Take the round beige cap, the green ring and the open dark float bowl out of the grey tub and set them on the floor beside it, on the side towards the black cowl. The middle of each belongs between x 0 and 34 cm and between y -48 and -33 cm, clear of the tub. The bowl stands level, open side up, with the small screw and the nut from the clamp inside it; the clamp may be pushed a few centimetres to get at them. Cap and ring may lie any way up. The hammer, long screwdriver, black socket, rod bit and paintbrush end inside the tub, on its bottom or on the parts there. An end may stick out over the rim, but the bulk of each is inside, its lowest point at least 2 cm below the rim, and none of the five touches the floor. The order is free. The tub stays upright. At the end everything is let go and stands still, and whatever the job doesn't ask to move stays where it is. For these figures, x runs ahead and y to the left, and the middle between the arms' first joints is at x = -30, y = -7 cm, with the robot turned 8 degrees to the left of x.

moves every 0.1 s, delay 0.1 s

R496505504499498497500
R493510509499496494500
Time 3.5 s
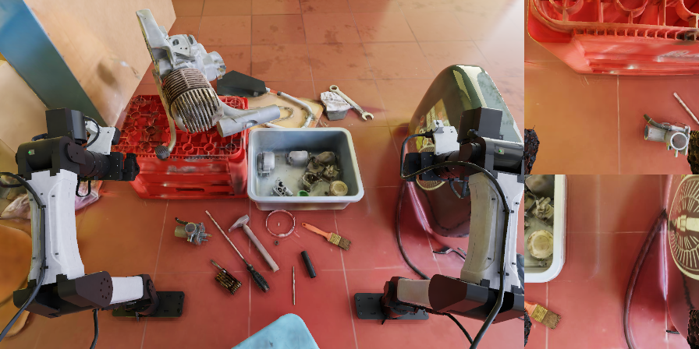C557 R600660352499587549600501500094 L406661355503588548600498497094

R482524516495488489500
R474533522492481484500
R468542527487472479495
R466545528485466476495
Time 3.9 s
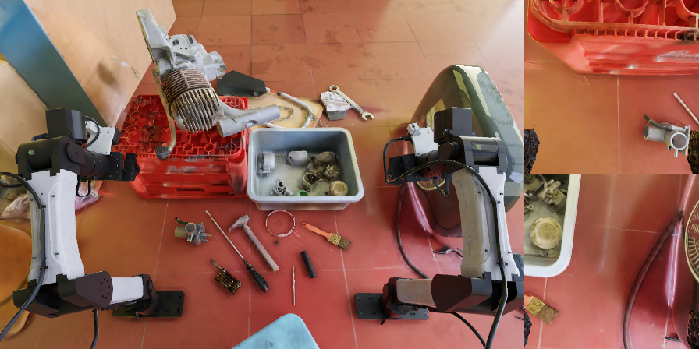C557 R592668356499591542599494515093 L406661355503588548600498497094

R467545527483461476494
R467543524482459477500
R469540523481457479495
R468535522482456481500
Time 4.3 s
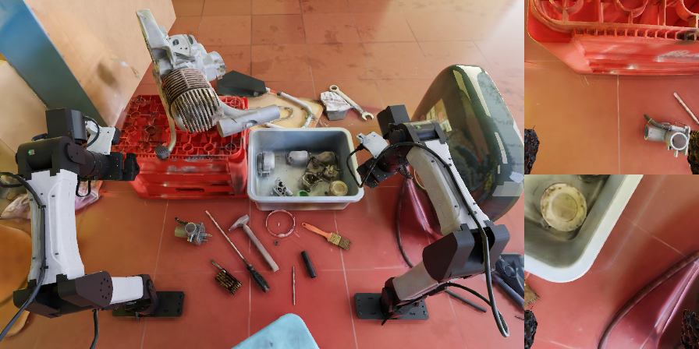C557 R579684364505597522582484555087 L406661355503588548600498497094

R467537521480455484495
R466541518478455486500
R470544515479461489500
R474545510481466491500
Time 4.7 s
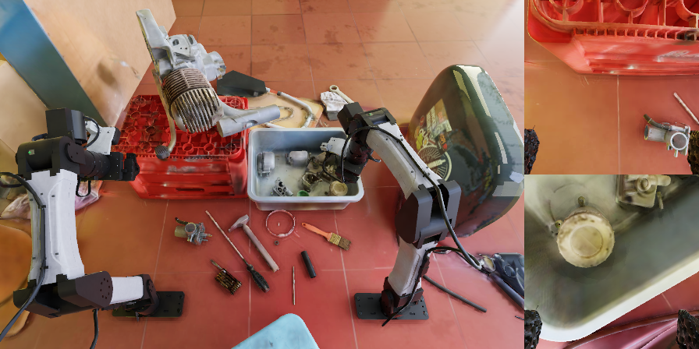C557 R566698376510599508549488586082 L406661355503588548600498497094

R486535501485476492500
R494525496489484494500
R501512492492490495500
R503504493495494496500
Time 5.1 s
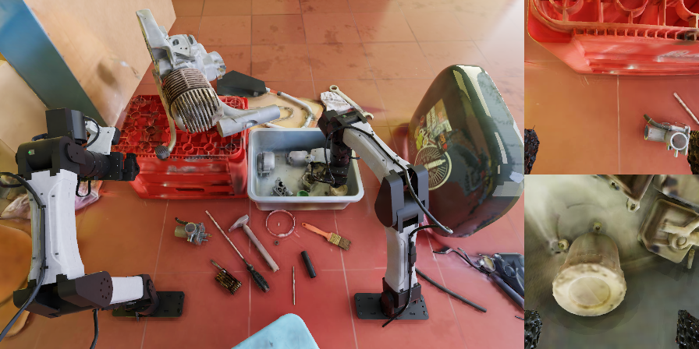C557 R560710379514599499529497596082 L406661355503588548600498497094

R503503493496496496500
R503503493496497496500
R503503493496497496500
R502503493496497496500
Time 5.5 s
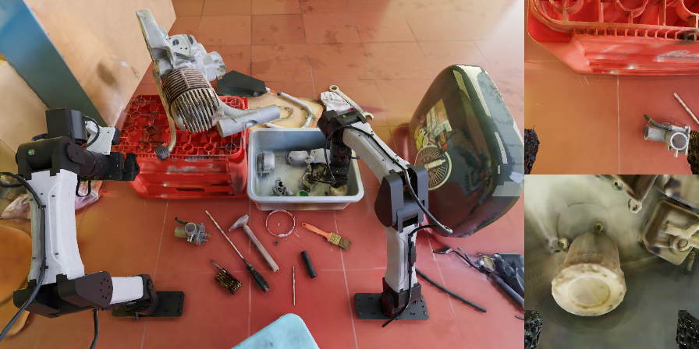C557 R560711379514599499526497596082 L406661355503588548600498497094

R502503493496498497500
R502502493496499497500
R502501494496499498500
R502500496
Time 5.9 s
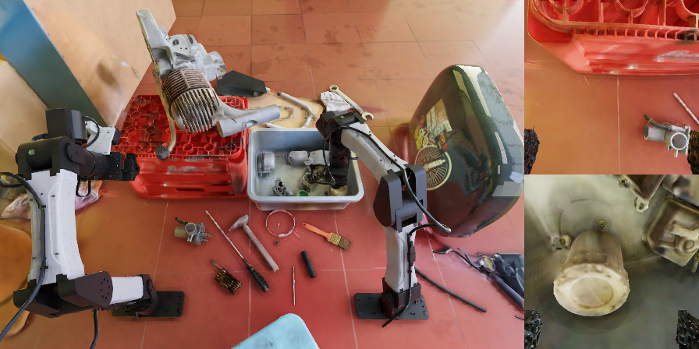C557 R561711378516599497524499597082 L406661355503588548600498497094

R501498498
R500497500
R499497501
R499498501
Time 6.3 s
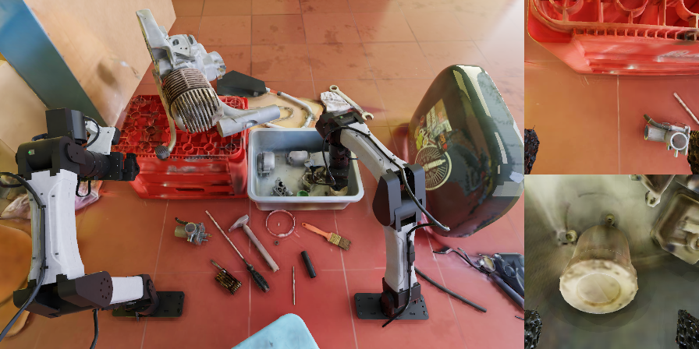C557 R561712377517598495524501597082 L406661355503588548600498497094

hold
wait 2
R501504499498501500500
R502508497496501499500
R503513495493501498500
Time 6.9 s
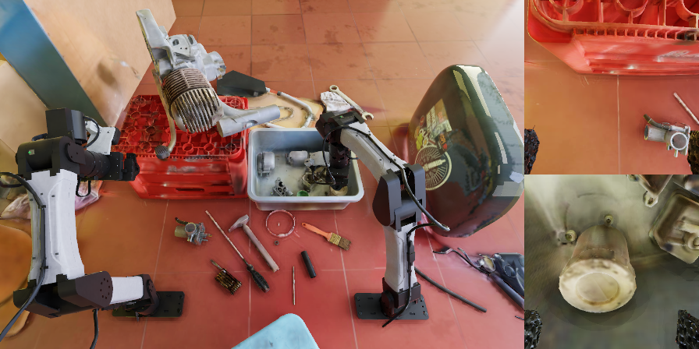C557 R561711377517598495524501597082 L406661355503588548600498497094

R503516494491501497500
R503517494489502497500
R503516495489502497500
R503515495491502498500
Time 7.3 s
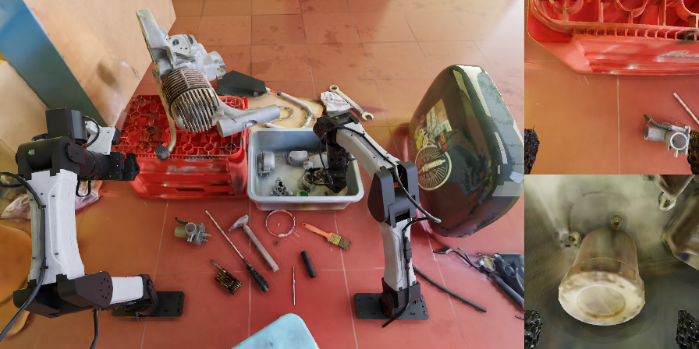C557 R561716376520597487524508597082 L406661355503588548600498497094

R504515495493502498500
R505515495495502499500
R505517495497502500500
R506517494497502500500
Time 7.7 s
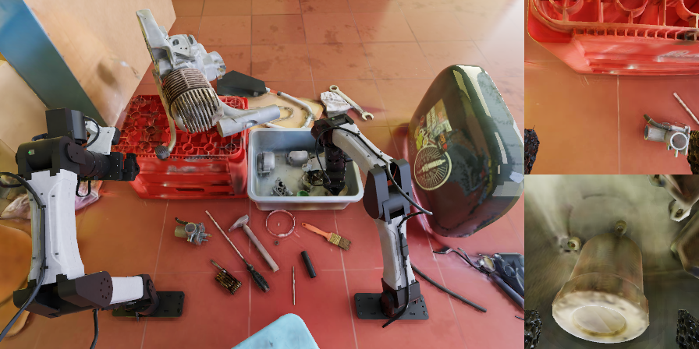C557 R561720376522596482524512596082 L406661355503588548600498497094

R506518494497502500500
R504512498
R503509499
R503507499
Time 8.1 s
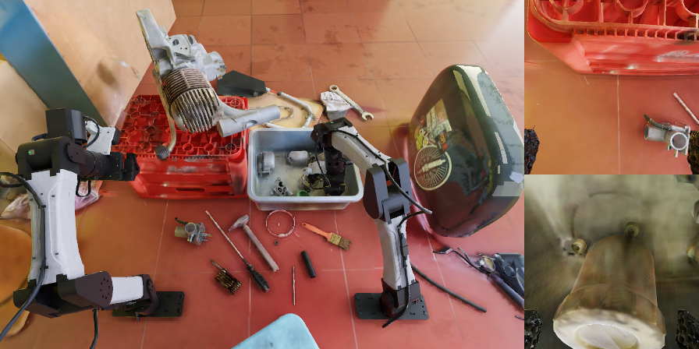C557 R562723374523595480524515596082 L406661355503588548600498497094

R503506499
R503505499
R503505499
R502503499500501501460
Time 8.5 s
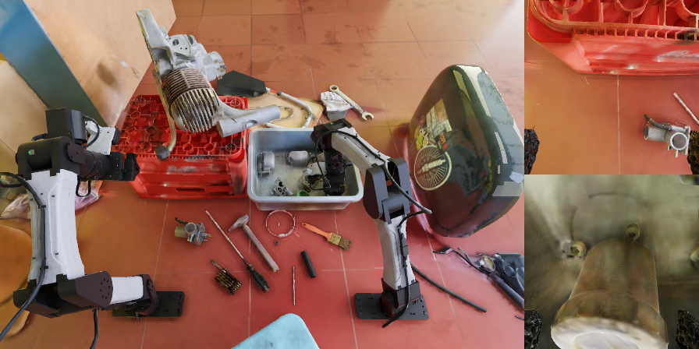C557 R562724374523595479524515596082 L406661355503588548600498497094

R501500501501501501460
R501498501501501501460
R501498501501501501460
R501498501501501501460
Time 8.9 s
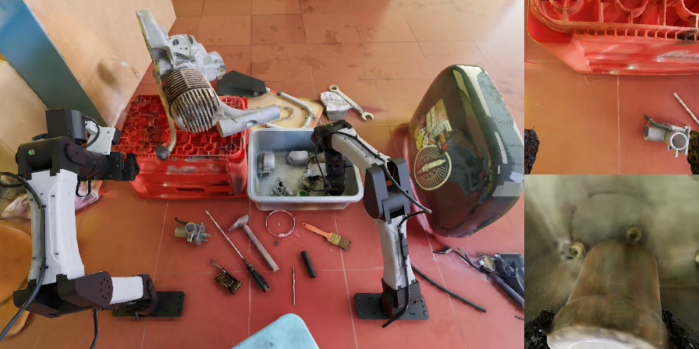C557 R563725373523595479525515596064 L406661355503588548600498497094

R501498501
R500499501
R500499501
hold
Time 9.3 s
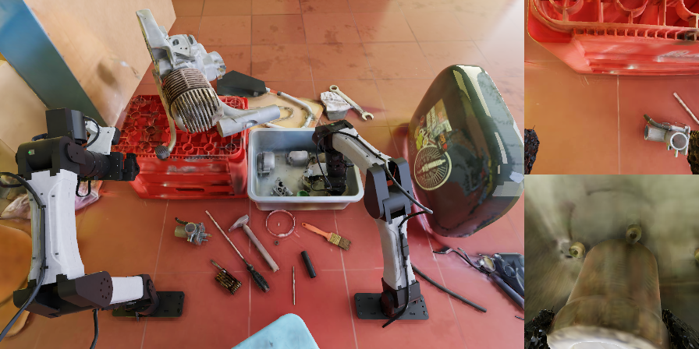C557 R563725373522595479525515596064 L406661355503588548600498497094

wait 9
R499490501
R498481501
R494462507508501502490
R490444511514501504490
R489428510521503507490
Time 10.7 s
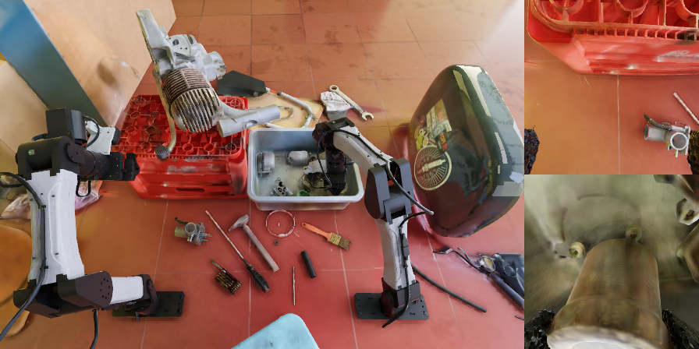C557 R562721376520597484525511596064 L406661355503588548600498497094

R487419509527505509490
R500418507529508510490
R511422508530510510490
R537445506523513505490
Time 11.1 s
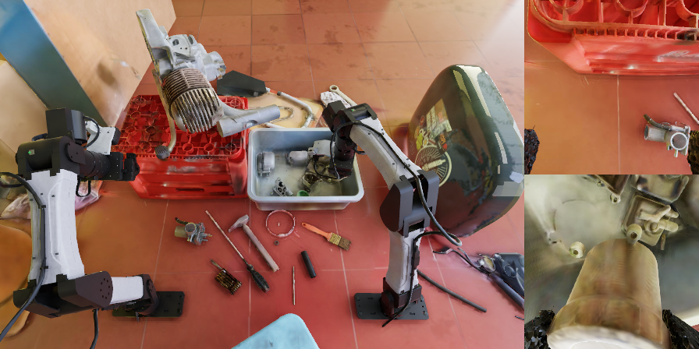C557 R561696379511599511530486594064 L406661355503588548600498497094

R560465506516516500490
R576486507509519496490
R581495508507519494490
R577507505503518494490
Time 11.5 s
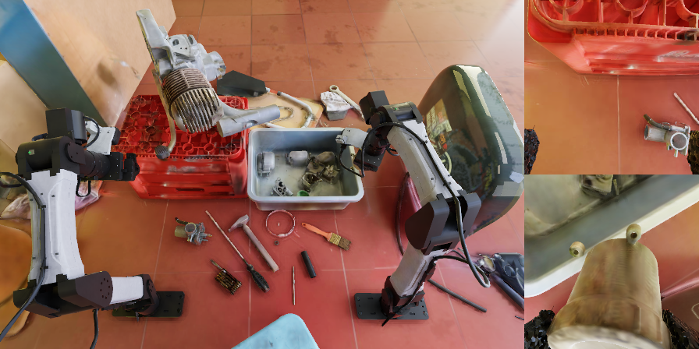C557 R581685378512597523547474584064 L406661355503588548600498497094

R575514502501517494490
R559531500492517496490
R543547499483516499490
R522561503476514501490
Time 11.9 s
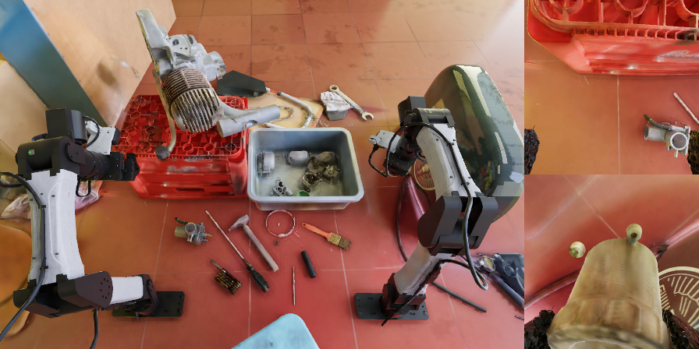C557 R605691375519597515564476573064 L406661355503588548600498497094

R509574504471513503490
R501568503475511503490
R500558501480510503490
R499542499486507502490
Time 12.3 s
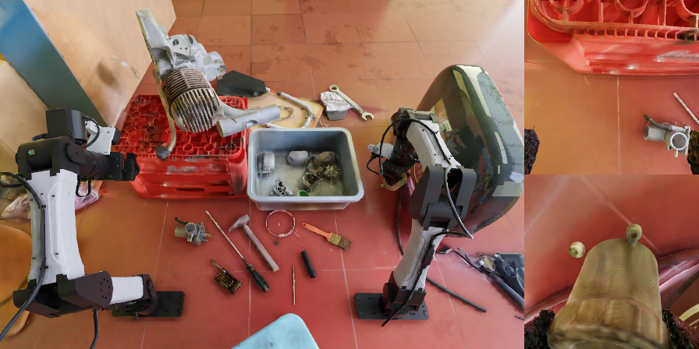C557 R609713377516598489572496569064 L406661355503588548600498497094

R498533500490504501490
R497523498493502501490
R497518498495502501490
R497515498496502501490
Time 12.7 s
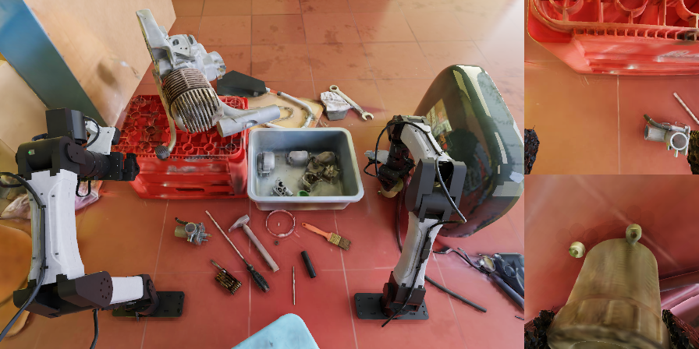C557 R610721377515597481574501567064 L406661355503588548600498497094

R497514497495501501490
R497514496494501501490
R497514495494501501490
R497514495494501501490
R497513495494501501490
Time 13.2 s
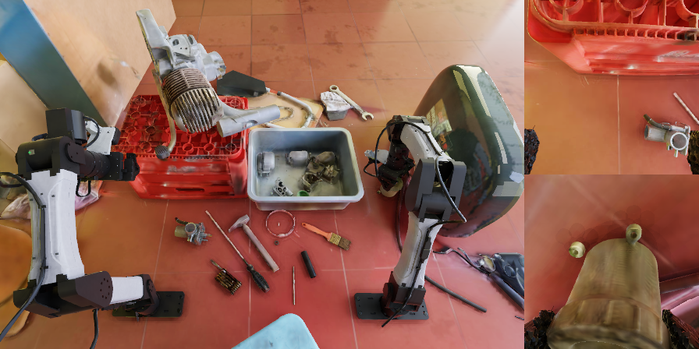C557 R609722378515597482574501567064 L406661355503588548600498497094

R497511496495501500490
R497505497497501500490
R497500498
R498500498
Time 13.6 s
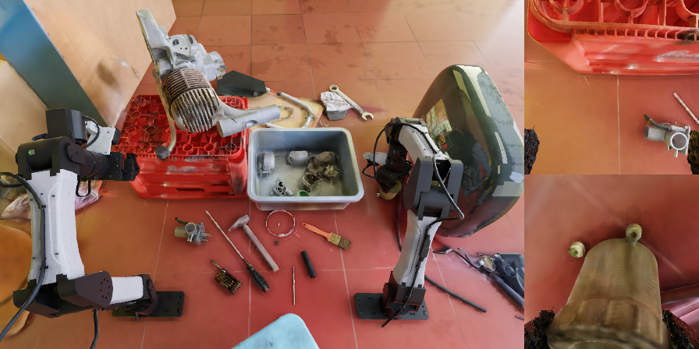C557 R609725377514597478575503566064 L406661355503588548600498497094

R499500498
R499500498
R499500498
hold
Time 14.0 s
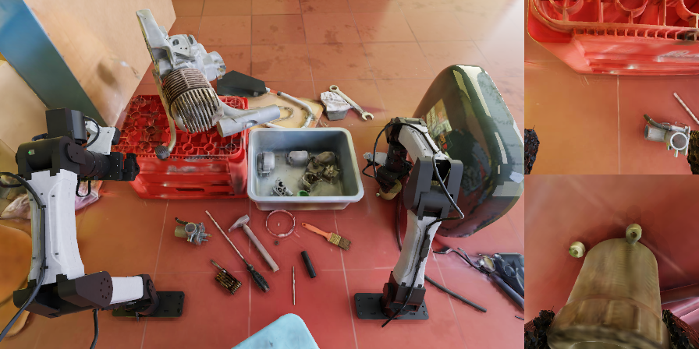C557 R609725377514596478576504565064 L406661355503588548600498497094

hold
hold
hold
hold
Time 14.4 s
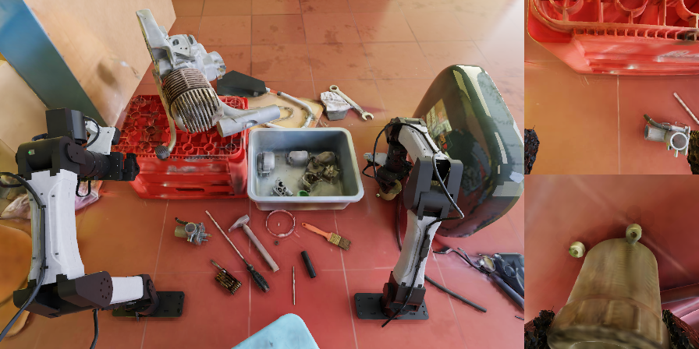C557 R609725376514596477576504565064 L406661355503588548600498497094

hold
R500500500500500500523
R500500500500500500523
R500500500500500500521
hold
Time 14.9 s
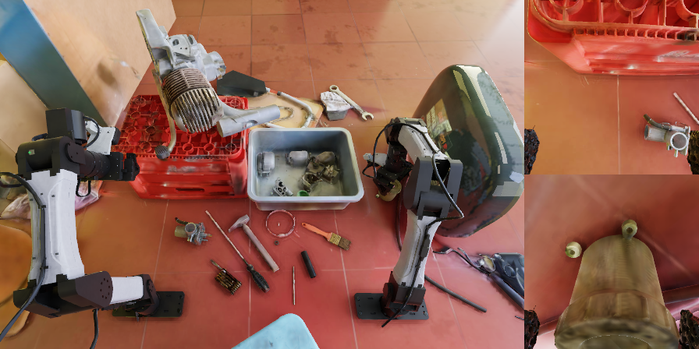C557 R609725376514596477576505565085 L406661355503588548600498497094

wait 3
R500490500
R500481498
R499462500505505499500
R498447502511509497500
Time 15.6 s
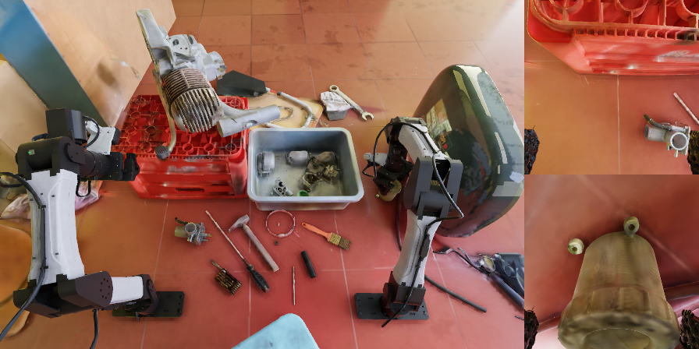C557 R609724376514596476576505565086 L406661355503588548600498497094

R485431504520519497500
R473419504529527496500
R451422506531536499500
R435434507531542503500
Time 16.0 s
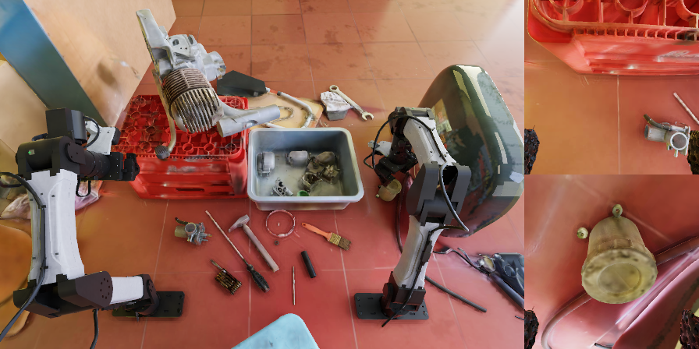C557 R605708377515598489586492551086 L406661355503588548600498497094

R425457507525547508496
R422472508522551511500
R421481511520554513495
R420483513521556515500
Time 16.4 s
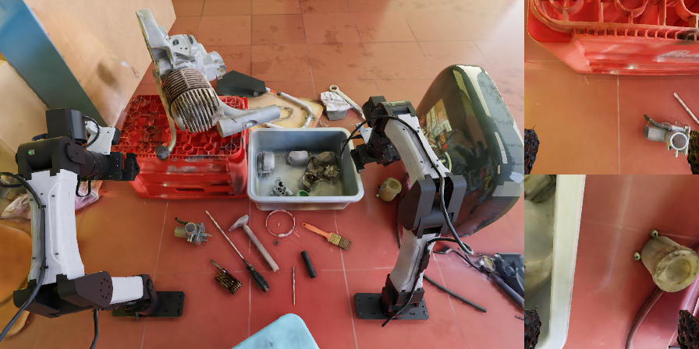C557 R581697378511599504599488512082 L406661355503588548600498497094

R421491515520556515500
R422500517518554515500
R428517519512550511500
R433533522505546506500
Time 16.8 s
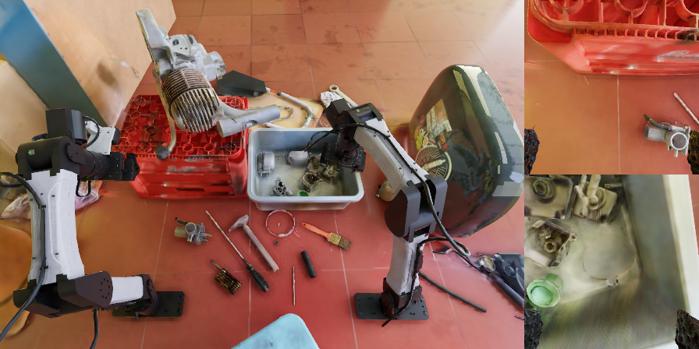C557 R556696378506599511594498465081 L406661355503588548600498497094

R452546525501538503500
R469550524501530501500
R489538515502521499500
R494524514505514500500
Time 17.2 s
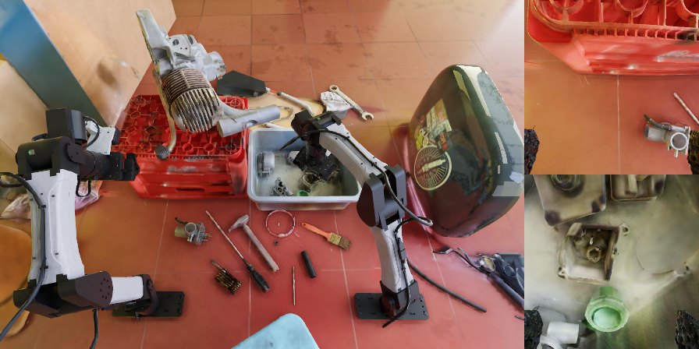C557 R541712382509600504577496437081 L406661355503588548600498497094

R497510514507508501500
R499507511506505500500
R499504510505503500500
R500503510505502500500
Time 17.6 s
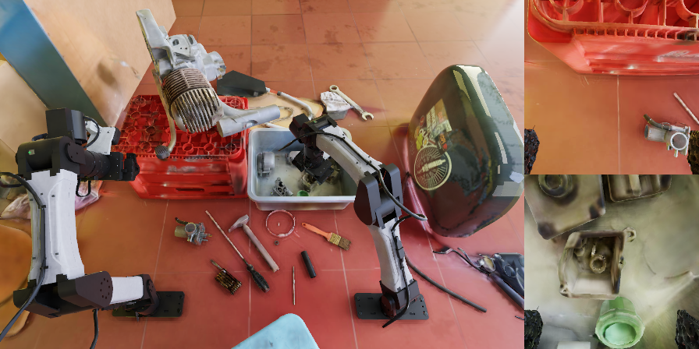C557 R540716383509600505572497430081 L406661355503588548600498497094

R500503509505501500500
R500503509505501500500
R501501508504500499500
R501498507504500499500
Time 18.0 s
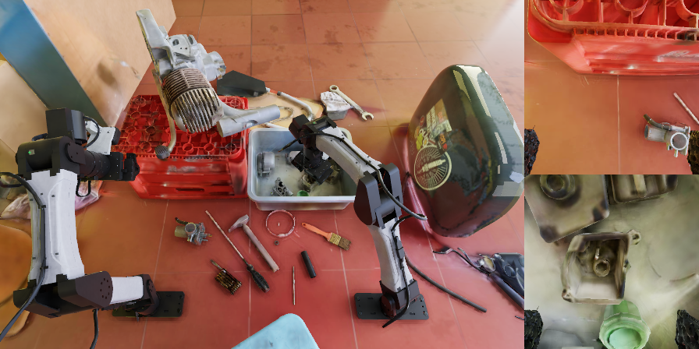C557 R540717384508599506571498430081 L406661355503588548600498497094

R501497505
R501497503
R501498500
R501498499
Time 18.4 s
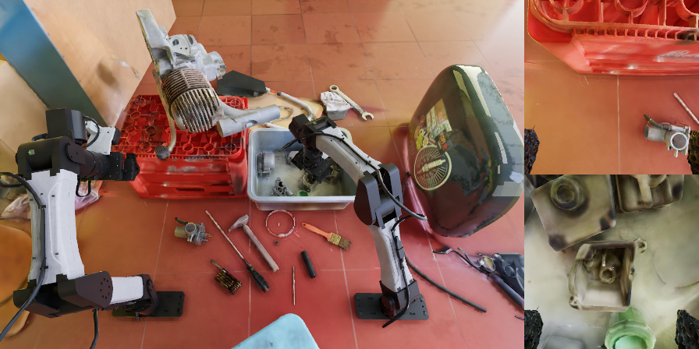C557 R540717385509599509571499430081 L406661355503588548600498497094

R500498499
R500498499
R500498499
R500497499
R500498499
R500498499
R500498499
R500498499
R499505502501501501500
R498512505502503502500
R498521506502505502500
R498525508503506503500
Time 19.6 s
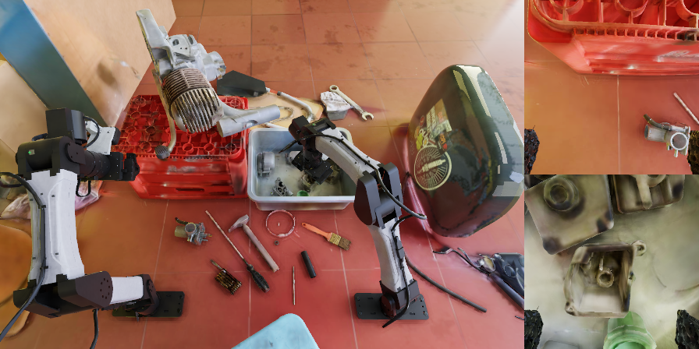C557 R540720385510599508570499429081 L406661355503588548600498497094

R498525508502504502500
R499525507502503502500
R499521507
R500521504500501501500
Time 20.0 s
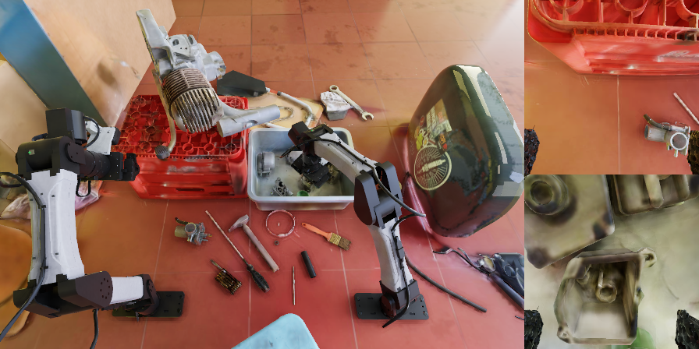C557 R540726386510599509568500427081 L406661355503588548600498497094

R500514504
R499510504
R500510503
R501509502
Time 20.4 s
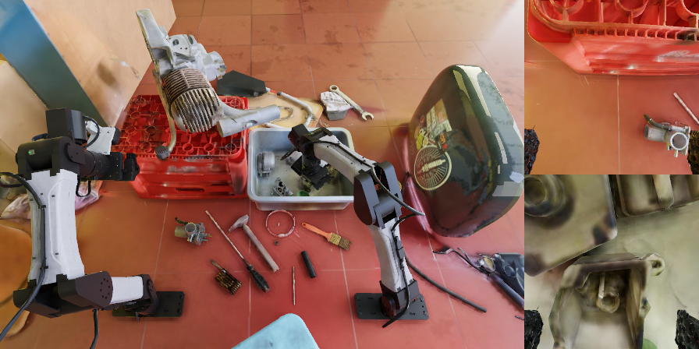C557 R540728386509599510568501427081 L406661355503588548600498497094

R501509502
R501509502
R501508501498501500460
R501508500498501500460
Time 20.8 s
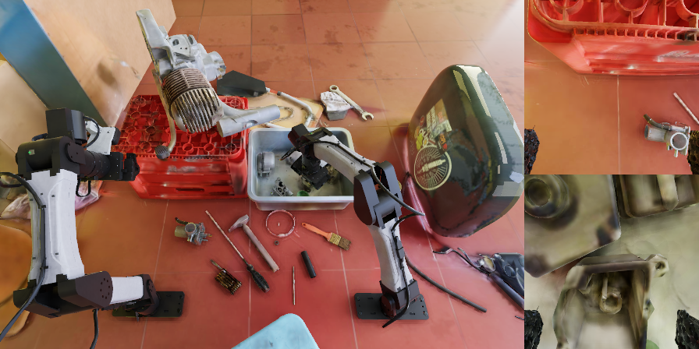C557 R540728386509599511568502427071 L406661355503588548600498497094

R501508500498501500460
R501508499498500500460
R501508499498500500460
R501508499498500500460
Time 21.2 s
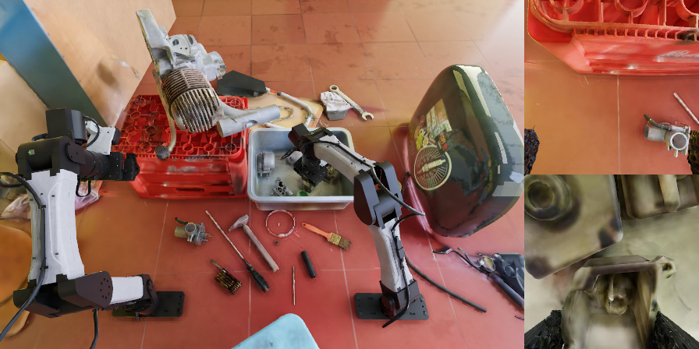C557 R540728387509599511568502427053 L406661355503588548600498497094

R501508499
R501507499
R501507499
R501507499
R501507499
R501507499
R501507499
R501507499
R501507499
R501507499
R501507499
R501507499
R501507499
R503498495496500499490
R505489492495500498490
R506467490495500498490
R507445489497499498490
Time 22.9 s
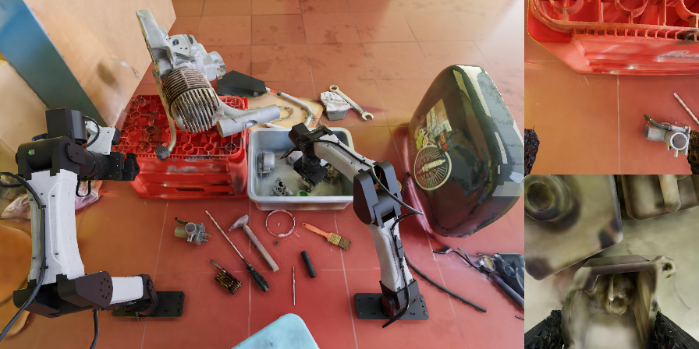C557 R540728387509599509568501426053 L406661355503588548600498497094

R511420488501497500490
R514403488505495502490
R530402479506493502490
R543398473509491503490
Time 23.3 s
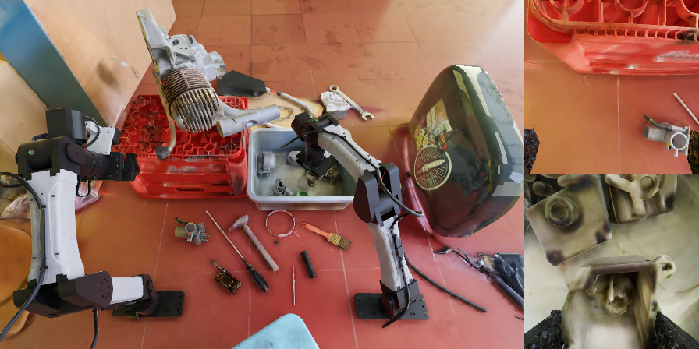C557 R543715387509599507567499426053 L406661355503588548600498497094

R559408464509490502490
R568425458508489501490
R573451454506488499490
R572469456506488499490
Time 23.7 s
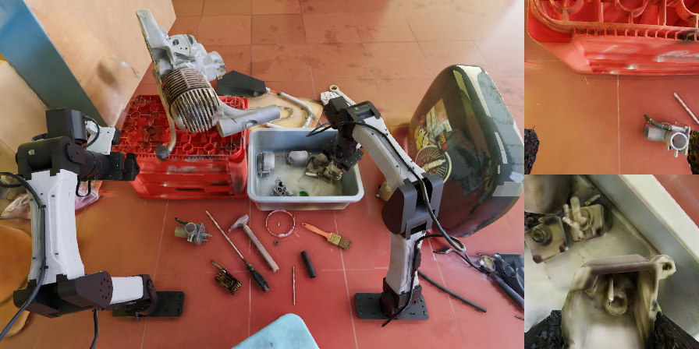C557 R562695378507599512570504428053 L406661355503588548600498497094

R568484461508487499490
R565492469511487500490
R556508478512487500490
R550522485512488499490
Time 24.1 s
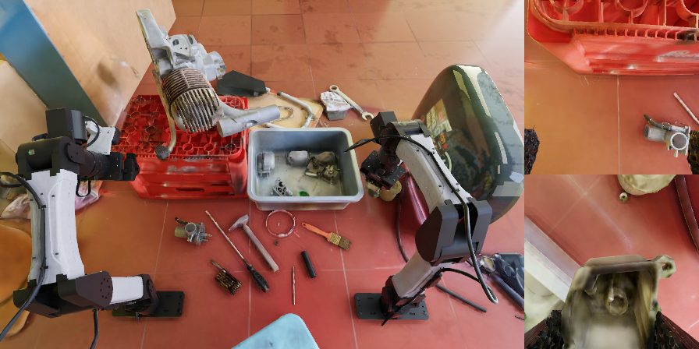C557 R587697362508599508572500430053 L406661355503588548600498497094

R535540493510488499490
R524550501510489499490
R511547509511491500490
R504542514511493500490
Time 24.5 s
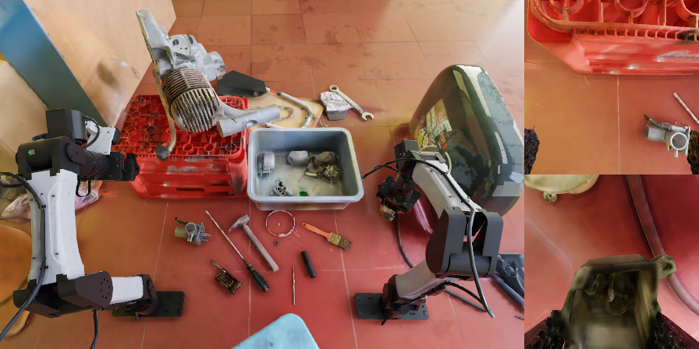C557 R600717352507600503574497433053 L406661355503588548600498497094

R499530517510494500490
R498522515509495499490
R498509514509496499490
R498508508506496499490
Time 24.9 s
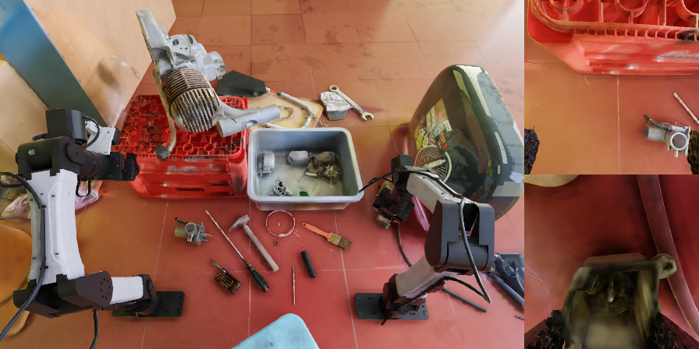C557 R601729352506600505576498435053 L406661355503588548600498497094

R497507505505496500490
R497507505504496500490
R497507505504496500490
R497507505504496500490
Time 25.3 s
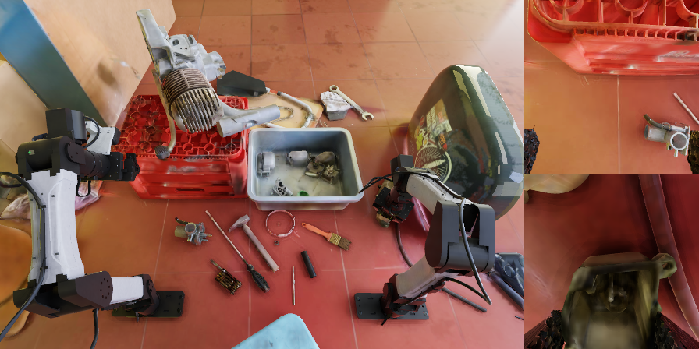C557 R601729353507600506576499435052 L406661355503588548600498497094

R497507505504497500490
R497507504503497500490
R497507504503497500490
R497507504503497500490
R497507504503497500490
R497507503503497500490
R497507503503497500490
R497507503503497500490
R497506503503497500490
R497507503503497500490
R497506502503497500490
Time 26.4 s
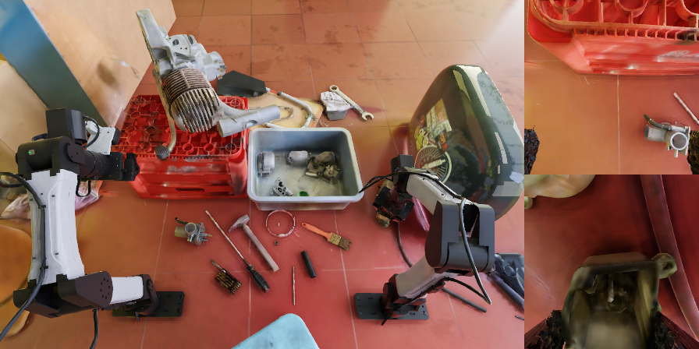C557 R601729353507599508576500435052 L406661355503588548600498497094

R497506502502497500490
R497506502502497500490
R497506502502497500521
R497506502502497500521
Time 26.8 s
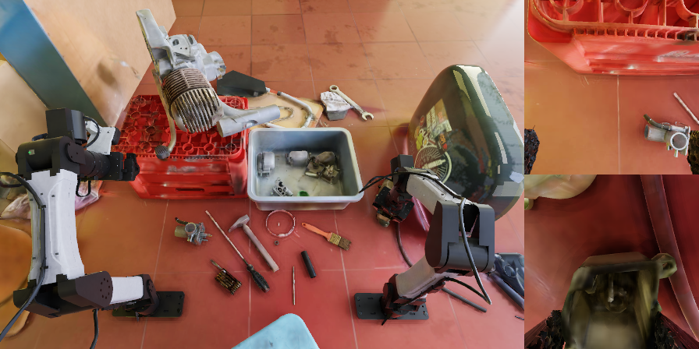C557 R601729353507599508576500435053 L406661355503588548600498497094

R497506502502497500518
R497496504504497500500
R498490508506497500500
R498490506505497500500
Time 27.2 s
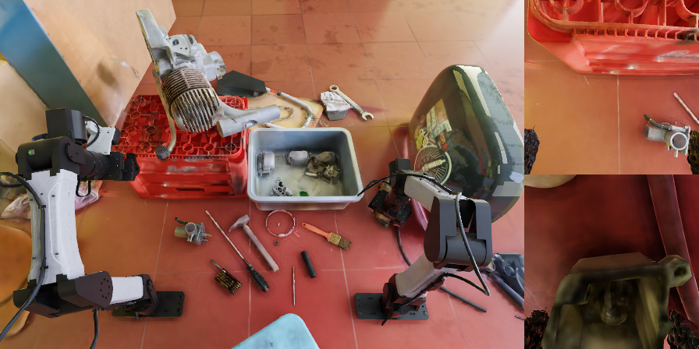C557 R601733353506600506577499436071 L406661355503588548600498497094

R498483499502498500500
R498477493499499500500
R498461490497498500500
R497447489495497500500
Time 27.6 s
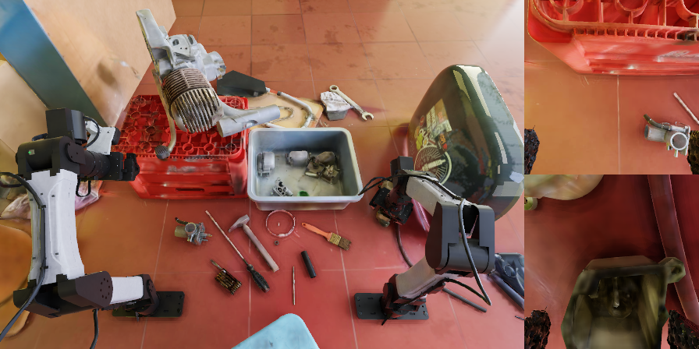C557 R601729353506599510578501437071 L406661355503588548600498497094

R491430494497493500494
R484423494497490500494
R467428496495486500490
R454436497494484500493
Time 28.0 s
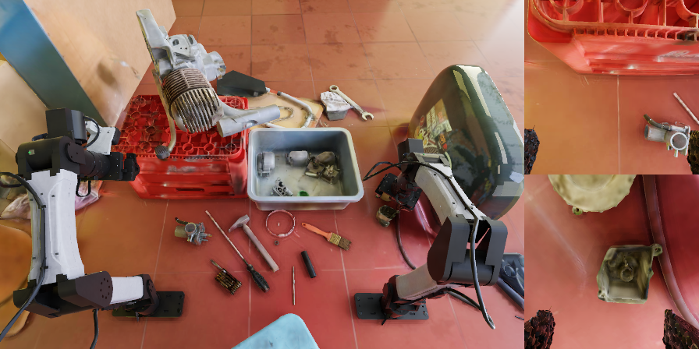C557 R598708357506599515582503443065 L406661355503588548600498497094

R440454500491482500489
R434471503488482500493
R429491506486483500489
R428500509487483500492
